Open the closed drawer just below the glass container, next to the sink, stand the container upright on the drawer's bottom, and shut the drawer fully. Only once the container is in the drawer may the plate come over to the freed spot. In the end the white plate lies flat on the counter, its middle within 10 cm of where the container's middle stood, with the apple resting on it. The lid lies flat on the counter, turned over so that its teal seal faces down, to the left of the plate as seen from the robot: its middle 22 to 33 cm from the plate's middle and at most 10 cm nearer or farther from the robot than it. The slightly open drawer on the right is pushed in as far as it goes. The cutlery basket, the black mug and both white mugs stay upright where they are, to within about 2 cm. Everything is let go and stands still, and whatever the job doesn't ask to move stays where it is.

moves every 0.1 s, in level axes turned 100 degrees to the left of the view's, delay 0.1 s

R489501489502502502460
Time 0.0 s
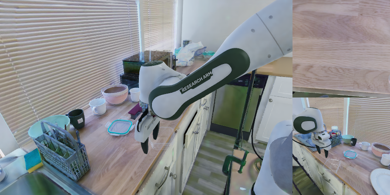C529 R460595383501600505580502440080e393483292

R479501479504504505460
R469501469507505507464
R463501462509506508483
R460500458511506508494
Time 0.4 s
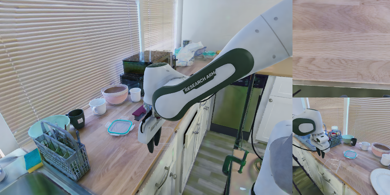C529 R455597378495600508576509436037e389483288

R460500458511507508500
R464507459514508510500
R467513460516510513500
R473521463518511515500
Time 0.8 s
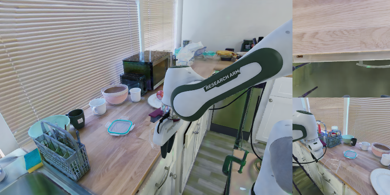C529 R446600367486597519569523431037e382486276

R479526468519512515500
R485529474519513515500
R489531478519513515500
R493532481518513515500
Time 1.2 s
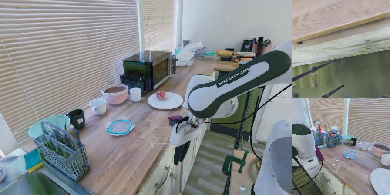C529 R441608357473589538553546429037e382488269

R496533483518513515500
R500535484517513515500e541487527
R505538483515513515500
R511542482514513515500
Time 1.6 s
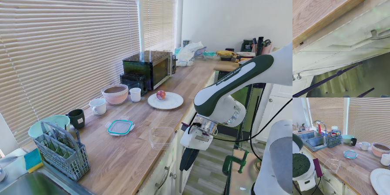C529 R439617353466574558534567434037e391486271

R514543482514513516500
R519544486514512517500
R526547488513511517500
R532552489512511516500
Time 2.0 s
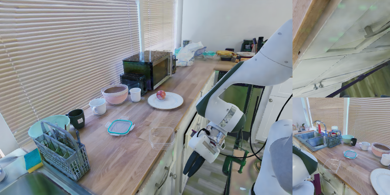C529 R442626349465553577509584446037e414487291

R535558488512510516500
R533564486511509517500
R529568483511510519500
R518558485507507515500
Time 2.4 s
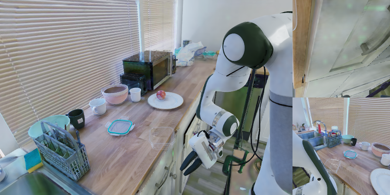C529 R450636348468539586493590457037e436496311

R519551495509507514500
R525542507511508513500
R500500500500500500500
R500500500
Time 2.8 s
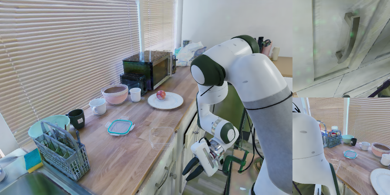C529 R452647345467534588484590459037e452510321

R498498497
R498498498
R498498498
R510499508501501501500
R521501517504503503500
R524501520504504504500
R527507526506505506500
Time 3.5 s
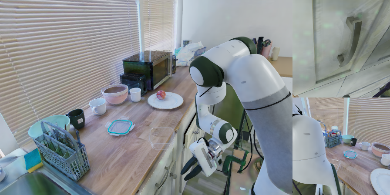C529 R455646348468533589484591461037e454513321

R525513527506506507500
R522515526507506507500
R515515525505505506500
R509512523504503505500
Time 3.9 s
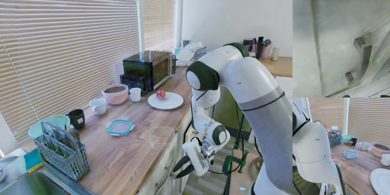C529 R460650355470527591478592466037e457517323

R506508521503503504500
R506503515502502503500
R506501513502502502500
R506500511501502502500
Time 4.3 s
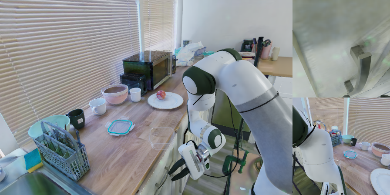C529 R460652360469525592477592467037e459521325

R505500512501503502500
R503501513501502502500
R502502513
R502502513
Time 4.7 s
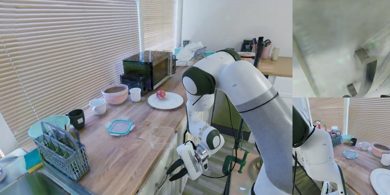C529 R460652362470524592476592469037e459521326

R503502510
R503502508
R504502505499502501463
R504502504499502501463
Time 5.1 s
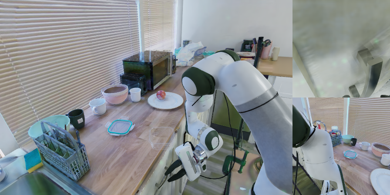C529 R460652364470523593476592469022e458522326

R504502504499502501478
R505498503499502501488
R505498503499502501488
R505498503499502501488
R505498503
R505498503
R505498503
R505498503
R505498503
R505498503
R505498503
R505498503
R501498500499501501490
R498498496
R491498488499499501490
R485498481499498501490
R479498474499497501490
R473498467499496502490
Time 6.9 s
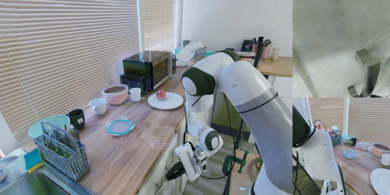C529 R459653363470524592476592469013e459522326

R471498465500495501490
R473498467500495501490
R477498473500496501490
R482498478500497501490
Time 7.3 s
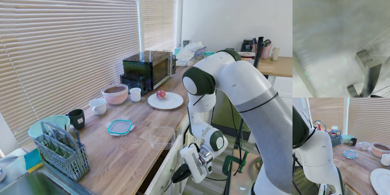C529 R454653357467524591477591467013e459522325

R487498484
R490498487
R491498489
R492498489
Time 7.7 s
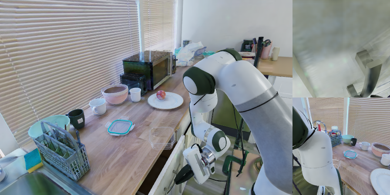C529 R452653355466525591477591467013e460522324

R492498490501498500524
R494498492501498500524
R497498495501499500518
R500498500
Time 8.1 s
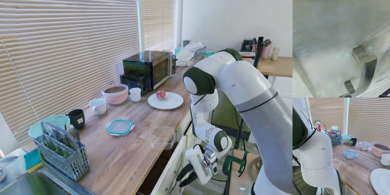C529 R450653352464525590477591465035e460522324

R501497502
R502497503
R502497503
R507493490
R512489476
R516488471
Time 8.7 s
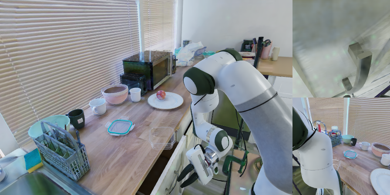C529 R450653349463525589477591465035e460522322

R519480469499499495500
R519473471496497490500
R514466481492493485500
R510460491488491481500
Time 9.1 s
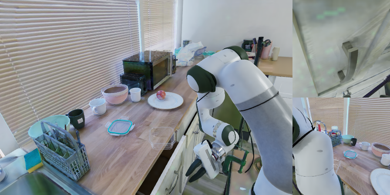C529 R454649336462533587485590459035e456514318

R504457500486490479500
R500454506485490479500
R497452508486491479500
R496452509486492479500
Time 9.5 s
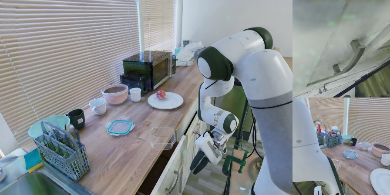C529 R455641332459555573509582443035e438498310

R493451513487493479500
R491451518489494479500
R487450531491495478465
R486448542493495476465
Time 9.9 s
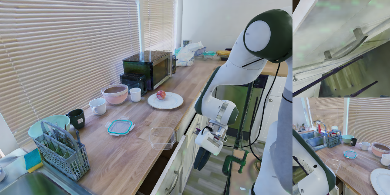C529 R451635330460572557526568432021e417486294

R484450551495495475479
R481454550495496476500
R481466538494497480500e377509552
R477475534490497480500e350532601
